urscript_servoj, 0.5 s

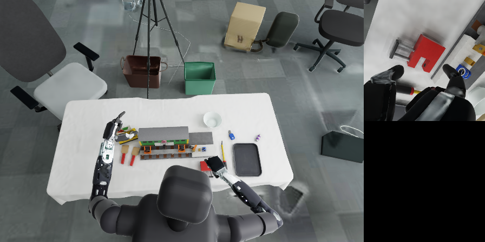R joints -22 -55 35 -119 59 12 41, 303 -159 66, 30 6 -95, 75 60 28, 63, tips 17 1 126, 22 90 147, 6 39 86, -11 34 83, -29 33 81. L joints -23 24 10 -90 -16 -10 -7, 457 279 247, 73 -66 -19, 64 56 52, 97, tips -35 -22 121, -43 99 140, -11 34 85, 6 36 82, 22 39 80. Camera -10 -12 1197, 46 2 -89, 7 -100 2
servoj([-0.3791, -0.9679, 0.6154, -2.0791, 1.0335, 0.2104, 0.7211]) # right
rq_move(95) # right
set_thumb([0.017, 0.001, 0.126]) # right
set_index([0.022, 0.090, 0.147]) # right
set_middle([0.006, 0.039, 0.086]) # right
set_ring([-0.011, 0.034, 0.083]) # right
set_little([-0.029, 0.033, 0.081]) # right
servoj([-0.4049, 0.4275, 0.1733, -1.5698, -0.2796, -0.1790, -0.1263]) # left
rq_move(0) # left
set_thumb([-0.035, -0.022, 0.121]) # left
set_index([-0.043, 0.099, 0.140]) # left
set_middle([-0.011, 0.034, 0.085]) # left
set_ring([0.006, 0.036, 0.082]) # left
set_little([0.022, 0.039, 0.080]) # left

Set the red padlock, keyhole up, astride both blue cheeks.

servoj([-0.4399, -0.8827, 0.6495, -2.0568, 0.8320, 0.4899, 0.8193]) # right
rq_move(75) # right
set_index([0.022, 0.089, 0.147]) # right
